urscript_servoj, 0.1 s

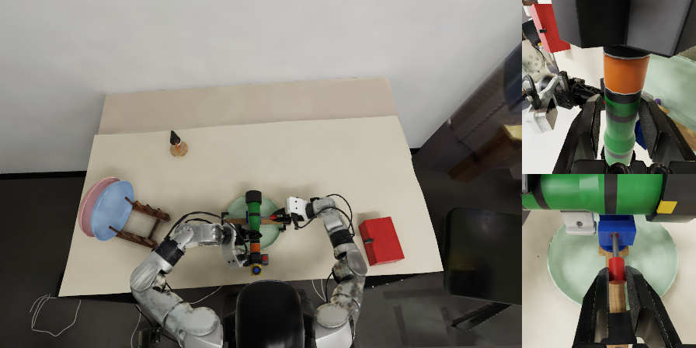R joints -53 -35 39 43 28 -6 72, 328 -47 66, 1 88 -48, 100 -1 1, 14. L joints -60 62 -55 -4 23 -45 -34, 257 24 106, 13 -74 -66, -2 67 -74, 30. Camera 29 24 1023, 43 -3 -90, -3 -100 1
servoj([-0.9217, -0.6132, 0.6820, 0.7489, 0.4899, -0.1049, 1.2588]) # right
rq_move(211) # right
servoj([-1.0530, 1.0867, -0.9555, -0.0782, 0.3970, -0.7799, -0.5896]) # left
rq_move(164) # left

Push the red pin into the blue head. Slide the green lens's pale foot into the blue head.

rq_move(255) # right
servoj([-1.0537, 1.0869, -0.9556, -0.0706, 0.4019, -0.7792, -0.5895]) # left
rq_move(255) # left
